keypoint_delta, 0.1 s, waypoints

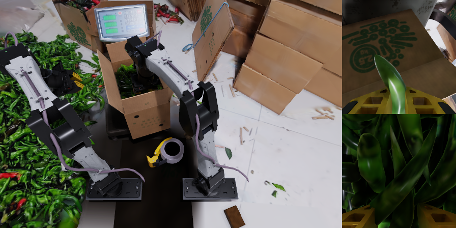R -111 649 535, -18 97 18, 94 12 31, 35. L -334 569 498, 45 76 47, -32 -36 88, 10. Camera 934, 0 84 54, 100 0 0

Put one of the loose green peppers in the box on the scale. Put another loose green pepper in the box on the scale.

R498450489509502503499498501 L596432510484513494452519506
